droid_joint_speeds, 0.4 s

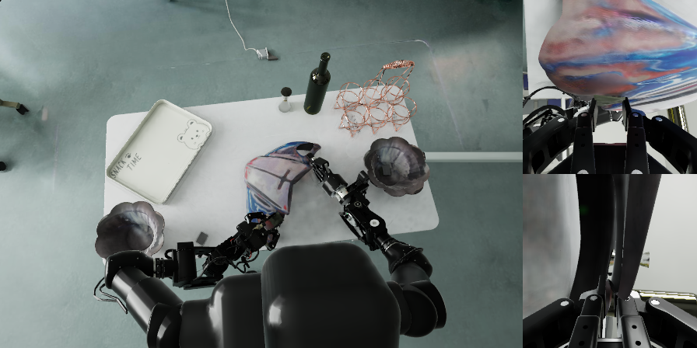R joints 17 -10 47 55 -54 6 22, 480 -149 66, 86 46 -20, 19 6 98, 10. L joints -33 27 2 -112 134 -8 32, 259 -1 93, 50 -69 -52, 83 54 9, 33. Camera 74 49 1166, 31 -1 -95, -8 -100 -1

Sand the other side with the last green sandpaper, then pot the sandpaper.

[0.00, 0.00, 0.00, 0.00, 0.00, 0.00, 0.00, 1.00, 0.08, 0.04, -0.05, 0.01, -0.04, 0.12, 0.06, 1.00]
